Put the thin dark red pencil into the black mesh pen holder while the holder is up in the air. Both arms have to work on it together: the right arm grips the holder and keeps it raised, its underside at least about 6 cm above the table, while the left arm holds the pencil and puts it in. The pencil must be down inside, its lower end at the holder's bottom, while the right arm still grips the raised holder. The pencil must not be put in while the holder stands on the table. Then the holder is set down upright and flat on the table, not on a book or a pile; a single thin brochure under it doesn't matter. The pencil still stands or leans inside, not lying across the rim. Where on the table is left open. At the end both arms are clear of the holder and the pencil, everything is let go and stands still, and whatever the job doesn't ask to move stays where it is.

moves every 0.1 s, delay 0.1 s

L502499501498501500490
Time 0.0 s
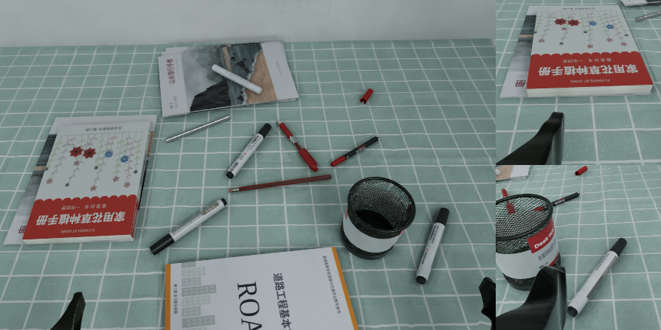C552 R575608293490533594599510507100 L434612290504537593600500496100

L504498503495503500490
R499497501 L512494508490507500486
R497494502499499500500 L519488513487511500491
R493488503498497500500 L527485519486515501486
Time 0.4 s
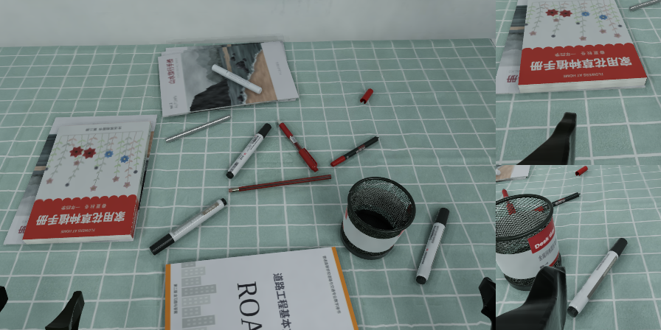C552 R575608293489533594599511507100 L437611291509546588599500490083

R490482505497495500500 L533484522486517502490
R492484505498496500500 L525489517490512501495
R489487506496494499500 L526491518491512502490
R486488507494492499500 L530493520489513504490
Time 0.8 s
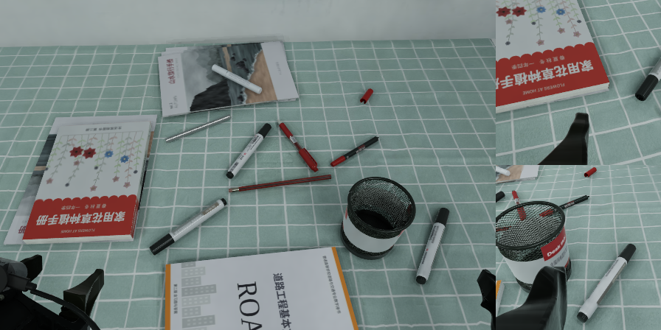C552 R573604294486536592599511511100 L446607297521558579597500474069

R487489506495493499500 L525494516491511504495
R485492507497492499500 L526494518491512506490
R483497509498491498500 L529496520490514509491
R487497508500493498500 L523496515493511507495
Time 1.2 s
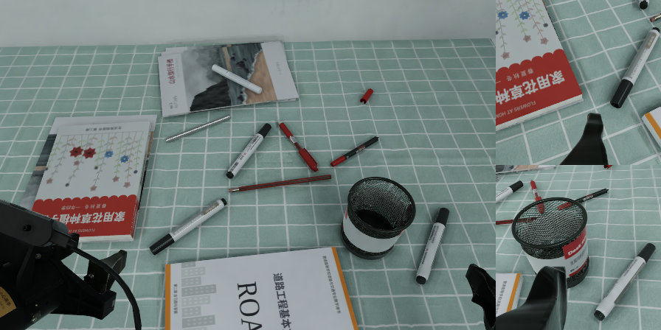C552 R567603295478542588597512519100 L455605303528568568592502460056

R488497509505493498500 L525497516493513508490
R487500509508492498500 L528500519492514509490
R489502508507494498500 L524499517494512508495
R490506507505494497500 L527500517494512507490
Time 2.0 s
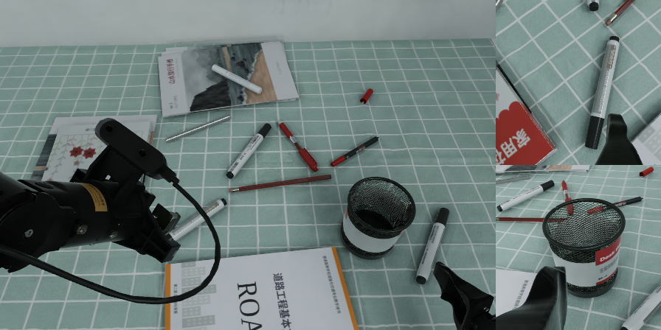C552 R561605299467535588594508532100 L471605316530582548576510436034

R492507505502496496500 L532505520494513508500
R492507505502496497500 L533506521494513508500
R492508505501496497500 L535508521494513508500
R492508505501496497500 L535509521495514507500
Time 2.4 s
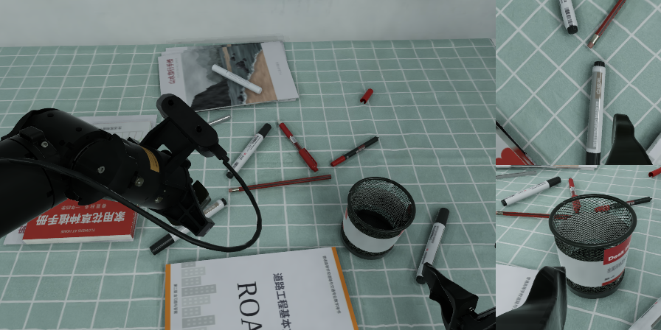C552 R559608301465535587593504536100 L482607324528588539565513425031

R492508505501496498500 L536511521495514507500
R492507505500497498500 L536512521496514507500
R492507504500496498500 L537512522496514507500
R494505503501497499500 L525509514497510505500
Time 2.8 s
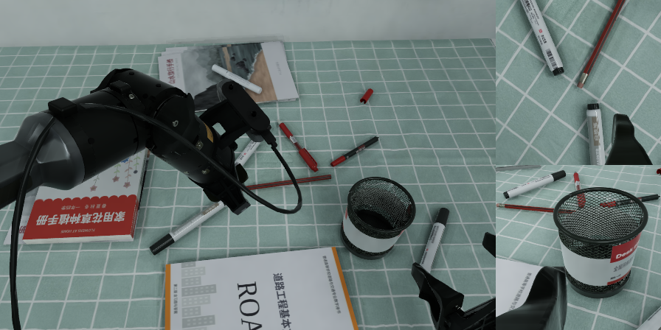C552 R557610302464537586592502538100 L494611332526591531551514415031

R494505503501497499500 L524510513497510505500
R494506504 L527513515497512505500
R494507504500498499500 L534516519497514506500
R496505503 L525512512497511505500
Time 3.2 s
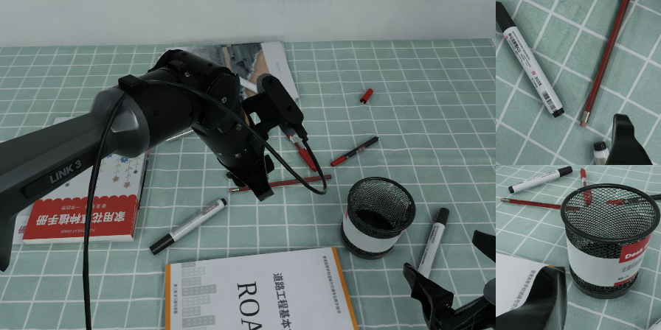C552 R555611304462537585592501540100 L502615338524594526540515409031

R496505503 L524513511497511505500
R495505504501498500500 L525515512498511504500
R495505504 L527517514498512504500
R495504503 L522515510498510504500
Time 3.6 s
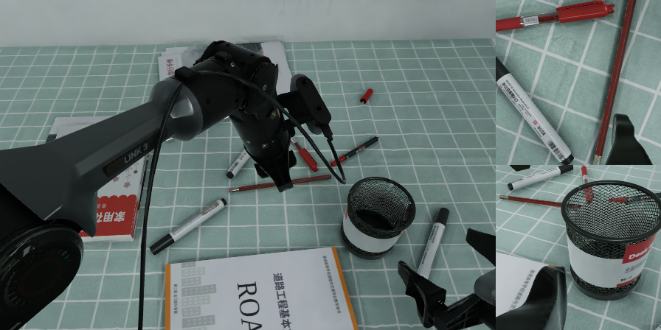C552 R554613305461538584591501541100 L510620344522595522528515405031

R496503502501498500500 L518513507498508503500
R497503502 L515511505498505502500
R497503502 L513510504499504501500
R497503501500499500500 L511509502499504500500
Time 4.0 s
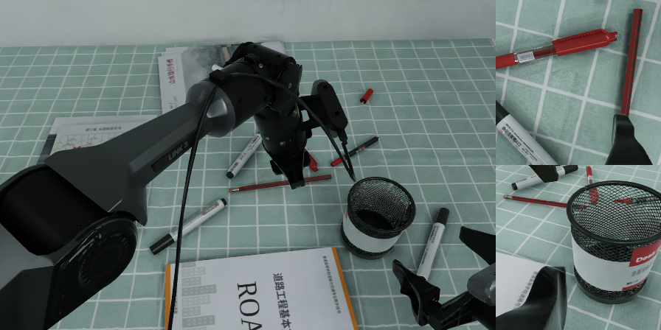C552 R553613306460537584591501542100 L514624347521596519521515403031

R498502501 L510507501499503500500
R498502501 L509505501499503500500
R499502501 L509505501
R498502502 L509505500499503500500
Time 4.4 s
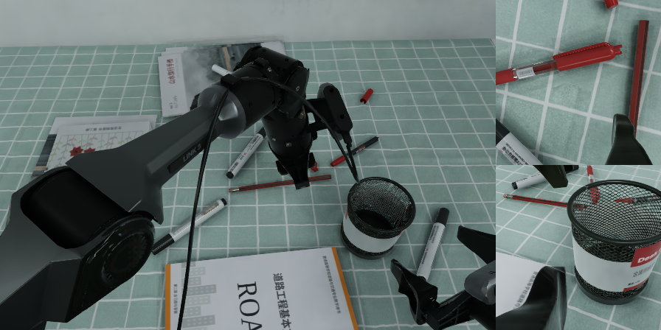C552 R553614306460537584591501542100 L516627349521596519519515403031

R498501502499499499500 L509505500
R499501501 L507503499
L505501497
R498501501 L504500496
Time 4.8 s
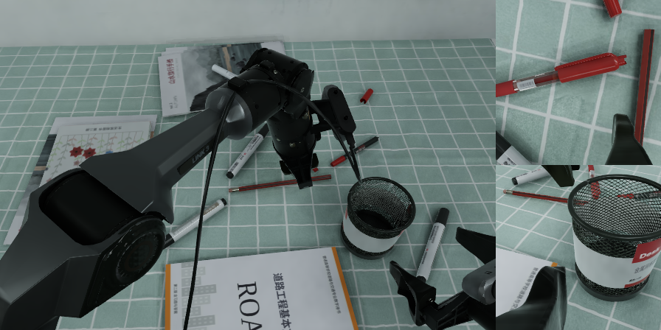C552 R552615306460539583590501543100 L518628350520596519517515403031

R498500502 L504499496
R498499502 L504499496
R499499502 L504499497
L503500497
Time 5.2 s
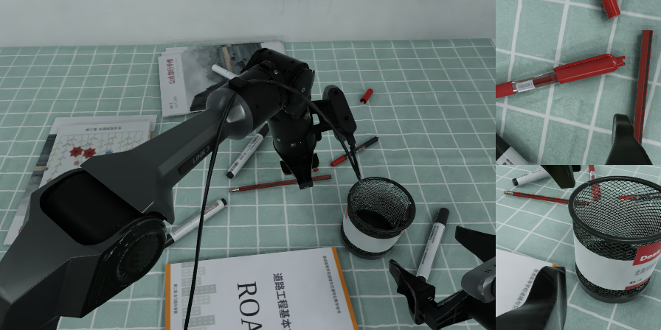C552 R552614306460539583590501543100 L518628349521596518517515403031

L502500498
hold
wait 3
L499511502499500502500
L499519503497500503500
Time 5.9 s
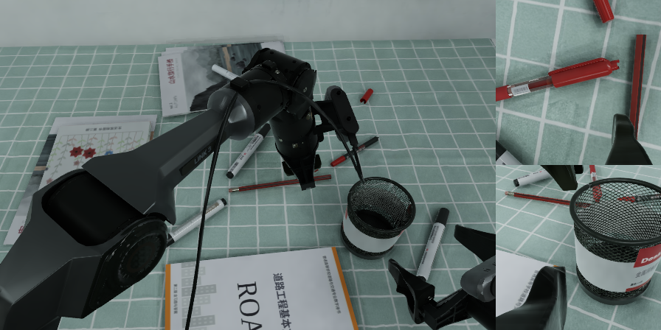C552 R552614306460538583590500543100 L519628349521596517517514402031

L499523503497500503500
L497521503497500503500
L497514504
L497510504499499501493
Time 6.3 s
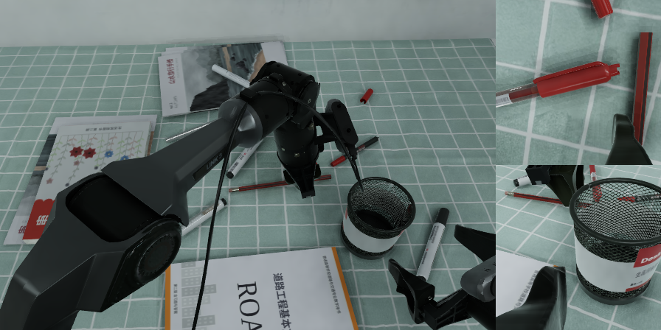C552 R552614306460538583590500543100 L519636349518597513515511402031

L497508504499499501493
L498508505
L497506505
L497506504500499500493
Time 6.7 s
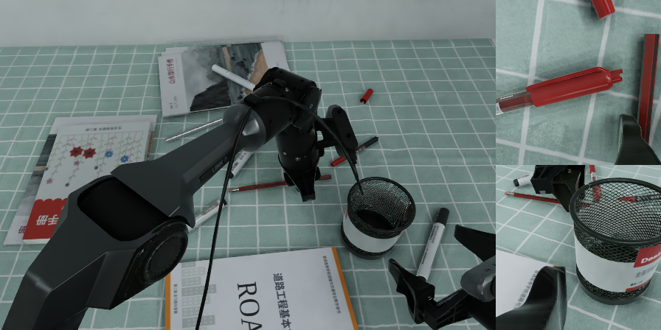C552 R552614306460538583590500543100 L519639349517598512515510402024

L496506503500499500493
L496505504500499500490
L497505504500499500493
L497506504
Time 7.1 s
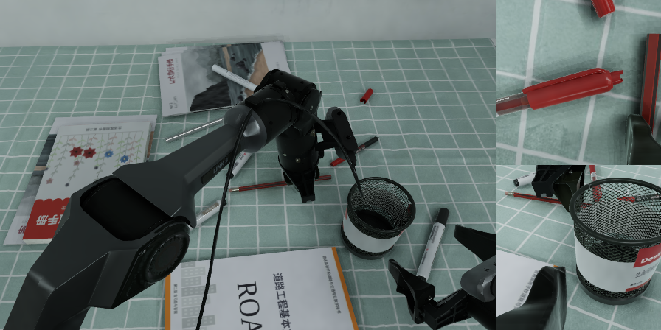C552 R552614306460538583590500543100 L519639349517598512515509402012

L496506504
L496507504501499500488
L496507504501499500488
L496507504500499500494
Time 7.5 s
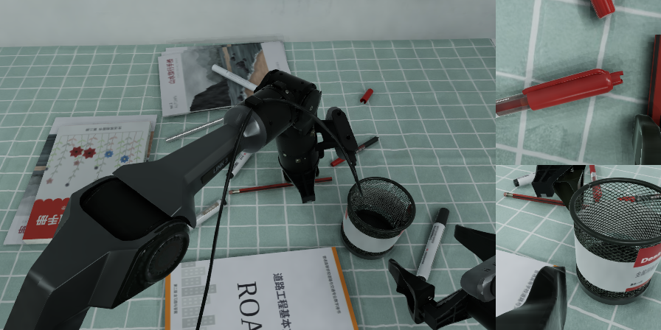C552 R552614306460538583590500543100 L519639349517598512515510402007

L496507504500499500494
L496507504500499500494
L497507503
L498506502
L498506502
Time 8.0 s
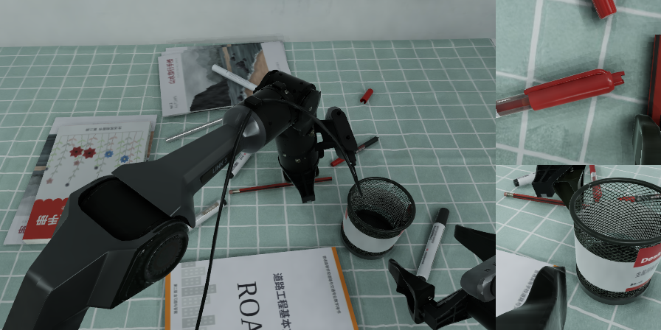C552 R552614306460538583590500543100 L519639349518598513515510402007

L498506501
L498506501
L498498500501500500494
L499490500502500499494
L501476499504500498494
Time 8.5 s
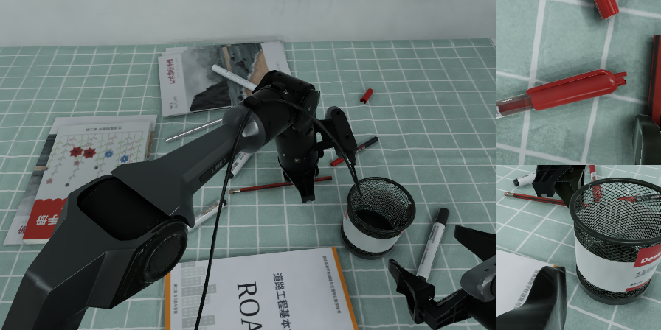C552 R552614306460539583590500543100 L519639349518597514515511402007

L502462498506499497494
L503454498507499496494
L508448497512496494494
L511447494516492494494
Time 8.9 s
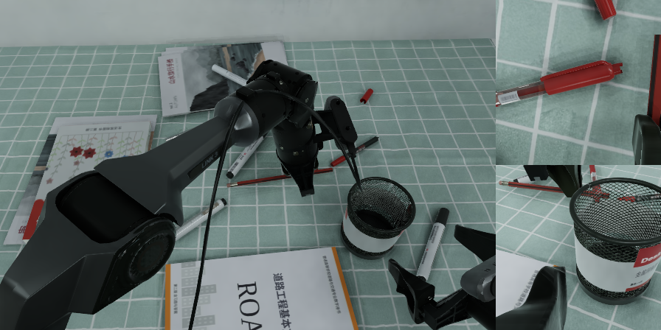C552 R552614306460539583590500543100 L519630349521596519517515403007

L510458495514493495494
L511459495516491493494
L510459494517490491494
R498503504 L513456493519490488494
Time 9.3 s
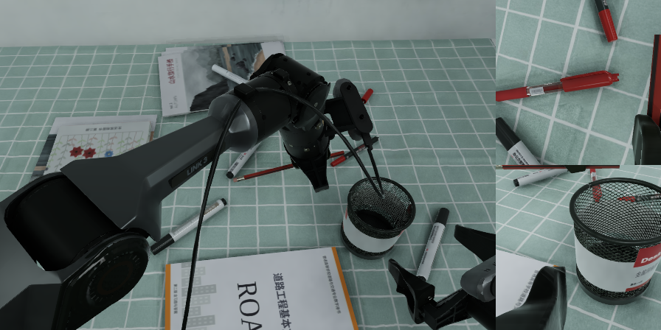C552 R552614306460539583590500543100 L522620347523590536527529408007

R496506508 L515453492520491485494
R492507517 L517452491520493482494
R488507524503500502500 L517452490518495479494
R486507529504500502500 L519452490516497477494
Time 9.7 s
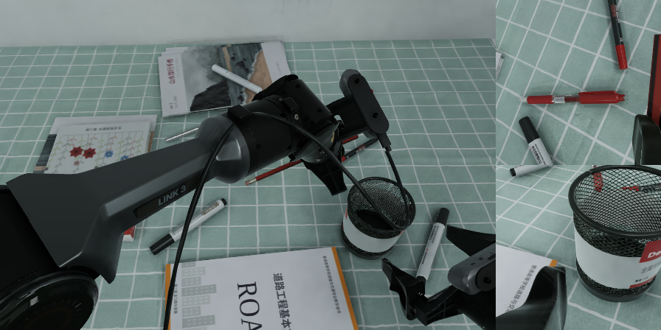C552 R550619310460542581590501543100 L526609344533577555540541418007

R485508530503500501500 L519452489514499476494
R487505529504501501500 L520452487512501475494
R488505526503501501500 L520453485510503474494
R490504521 L520454484508505474494
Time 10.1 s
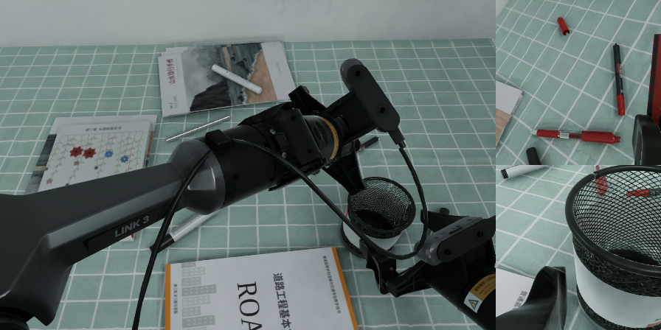C552 R546624320460542582590501543100 L531598341549559564551540424007

R492502517 L520455484506507474494
R494500512 L520455483503509474494
R496499509 L520456482501511475494
R498498505502500500460 L518457483499512476494
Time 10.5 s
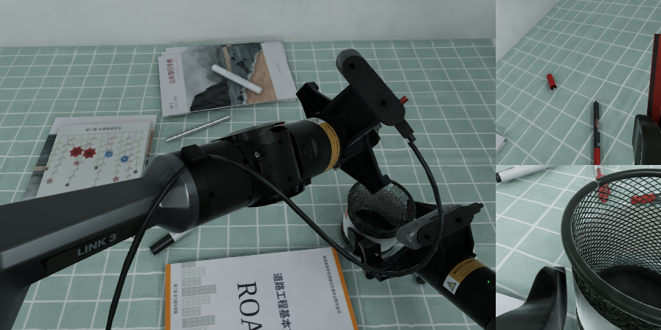C552 R544625324460541582590502543100 L538588336568541561553529420007

R499497503502500500460 L517458484498512477494
R499496501502500500460 L516459484495514478494
R499496501502500501460 L515460483494516480494
R499492501501499502460 L515459482493517482494
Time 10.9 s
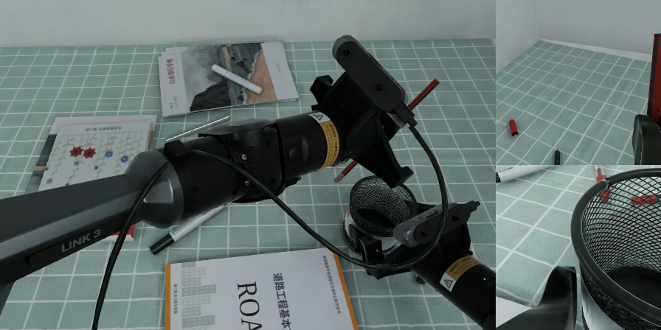C552 R544626324460541582590501543089 L544579331584527548547511412007

R498489500500498504490 L515459483493518483494
R496479497499496505490 L516461483492519486494
R494470493497493507490 L516464484491520488494
R490459487499490504490 L516462483494519491494
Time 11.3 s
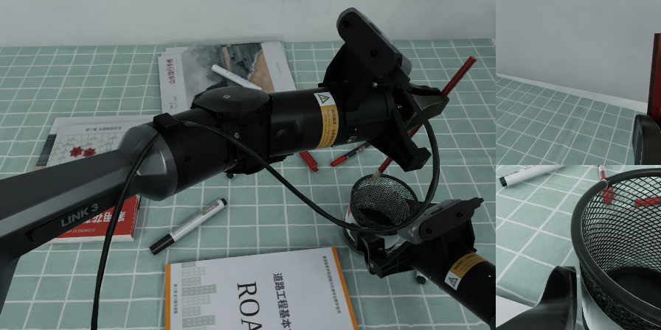C552 R543622324456542579589506546089 L549569326595515527528496404007

R488454482500488500490 L516459481497518492494
R490461485502490498490 L511468487500511495494
R495472491503494498490 L505479493500505497494
R498480495503497498490 L501489498
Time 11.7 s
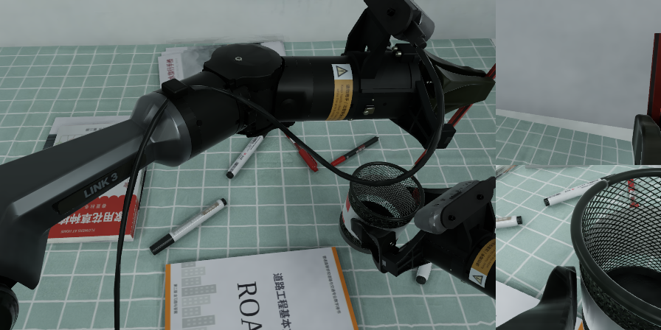C552 R539610319447542573583506556089 L553561321599510511512491401007

R499483497504498499490 L500491500
R499484498504498499490 L500491501
R499484498504498499490 L500491501
R499484499504499499490 L500492501
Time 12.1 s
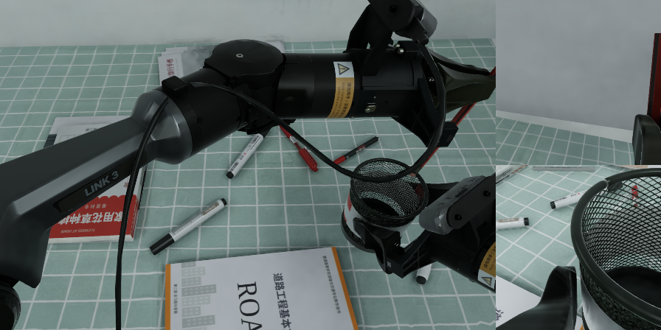C552 R539607318446542573581503558089 L554560322599510511512491401007

R499484499503499500490 L500494500
R499487500 L500496500
R498490499 L500497500
R500492500 L500498500
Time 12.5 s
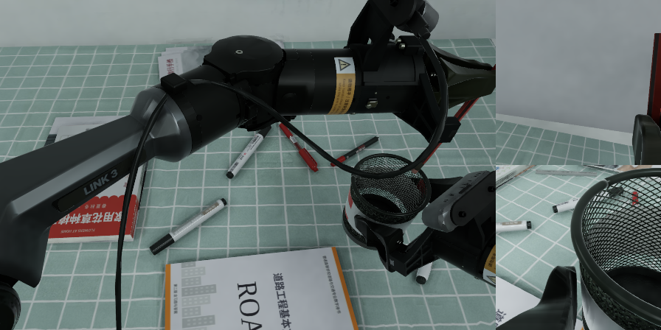C552 R539605317445542573580502559089 L554559322599509511512491401007

R500492501
R500492501
R500492501
R500494501
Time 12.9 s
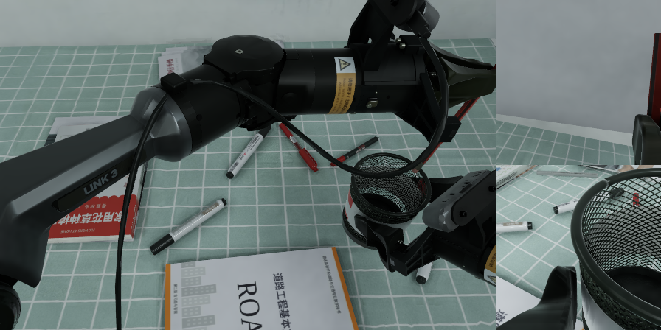C552 R539604318445541573581501559089 L554559322599509511512491401007

R500496500
R500498500
hold
hold
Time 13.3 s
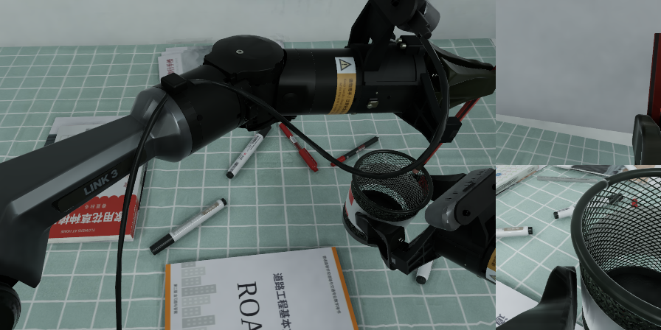C552 R539603318445540574581501559089 L554559321599509511512491401007

hold
L497507499
L494515499500500502494
L490529498
L487539499
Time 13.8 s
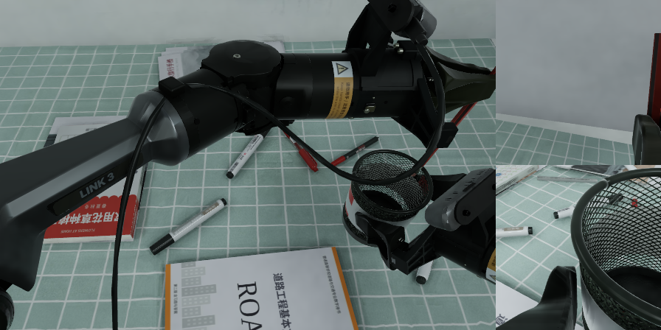C552 R539603318445540574581501559089 L553562320599510511512492401007

L488537500
L488535500
L489531498
L489528498
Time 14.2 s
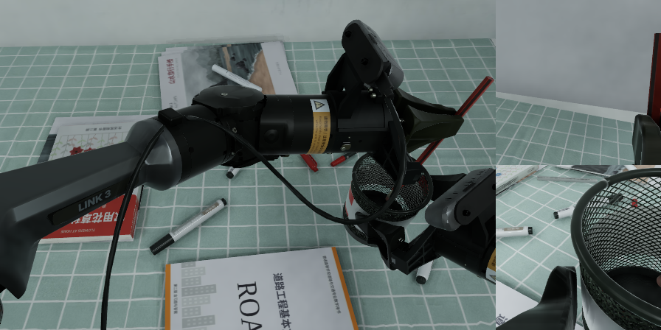C552 R539603318445540574581501559089 L549574320599512512513491401007

L491524499
L492520499
L494517500
L495516500
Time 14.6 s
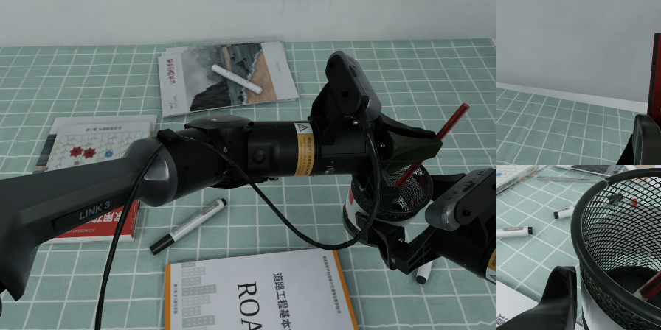C552 R539603318445540574581501559089 L547580319599511512513492401007

L495515500
L496516500
L496517500
L496517501
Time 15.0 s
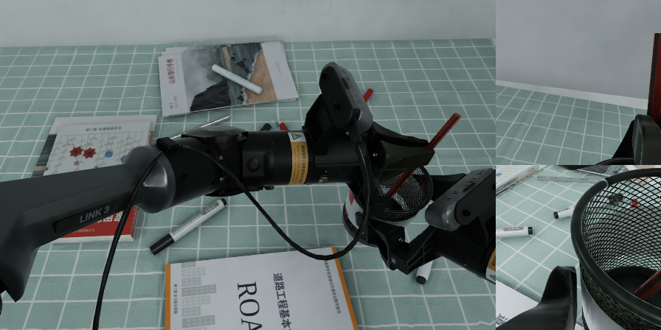C552 R539603318445540574581501559089 L546583318599511512513493401007

L496515501
L497512501
L498509501
L498508501498501500528
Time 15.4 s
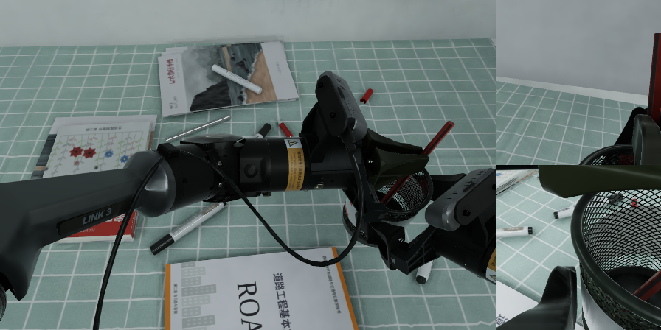C552 R539603318445540574581501559089 L545585318599511512513493401007

L498508501498500500528
L498508501498500500519
L499507501
L499504501
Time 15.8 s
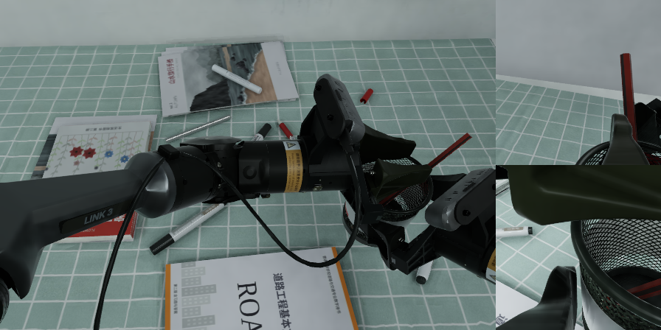C552 R539603318445540574581501559089 L545586318599511512513492401033

hold
hold
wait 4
L490499498
L480497497
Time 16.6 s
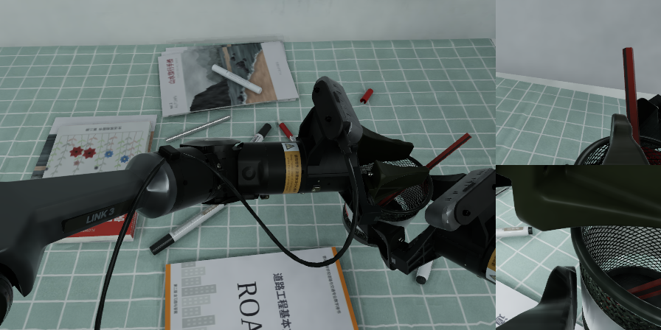C552 R539603318445540574581501559089 L544587318599511512513491401033

R504506505 L469492495
R507511510500502500490 L462485495
R506511508 L473487495
R507519509501502499490 L477488494
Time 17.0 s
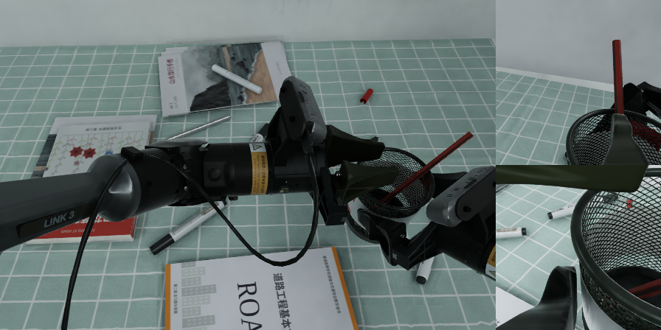C552 R540604320446540575582501558089 L533585318599511513514491401033

R510527512500504500490 L477488493
R511534511500506500490 L479486494
R510534509500506500490 L484485495
R507530505500505500490 L490486496
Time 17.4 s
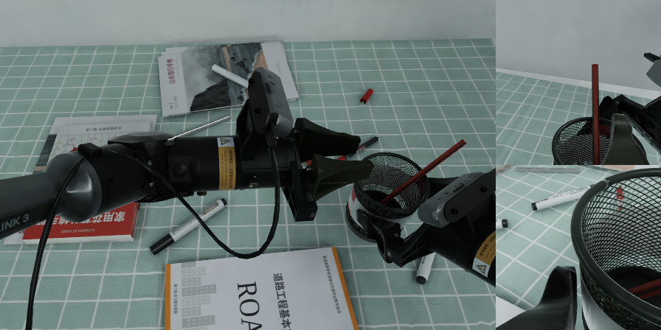C552 R543613324450540577584501554089 L527581317599510513514491401033

R504526502500503500490 L493489496
R502522499 L494491497
R501520497 L495491497
R500517497 L495491498
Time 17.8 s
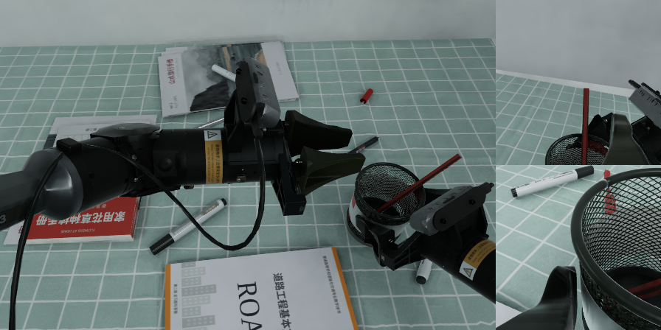C552 R544620325453540579586502551089 L525578317599511512513491401033

R500515496 L496491498
R500511496 L496491498
R500509496 L497491498
R500507495 L496490498
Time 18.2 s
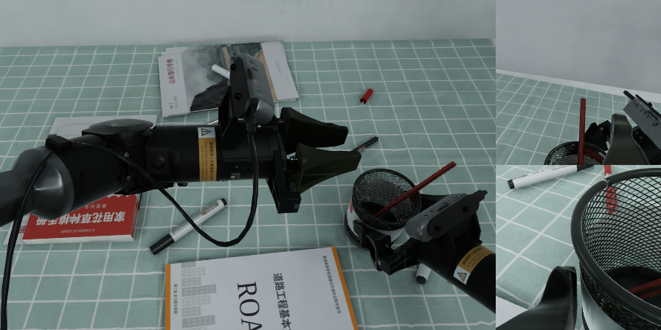C552 R544623326452539579586501551089 L524577316599511512513490401033

R500505495 L496490499
R500505495 L496490499
R501505495 L497489499
R501505495499500499514 L497489499
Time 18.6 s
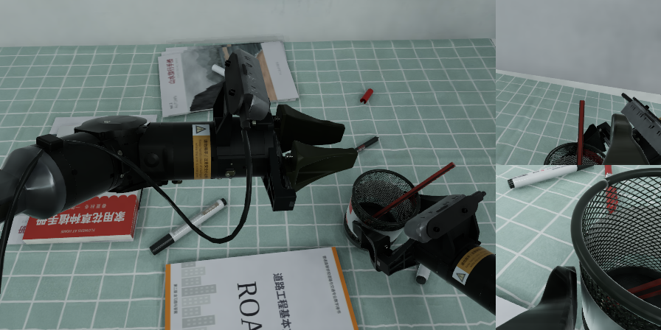C552 R544624325452539579586501551089 L523576316599511512513490401033

R501504496499500499511 L498489499
R503500493500500500510 L498488499
R506498489 L499488499
R512491479 L499488499
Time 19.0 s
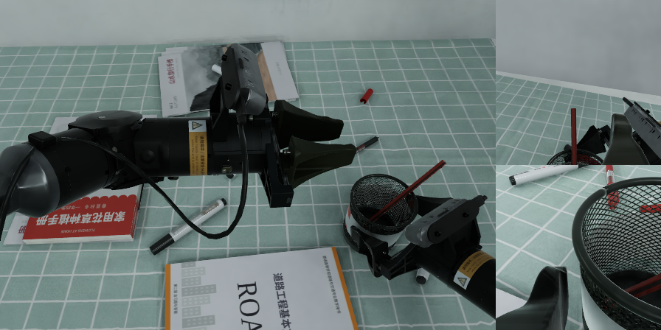C552 R545624323453540579586502551099 L522574316599511512513490401033

R517483472 L499489500
R514487476 L499491500
R513487475 L499490500
R515482473 L499490500
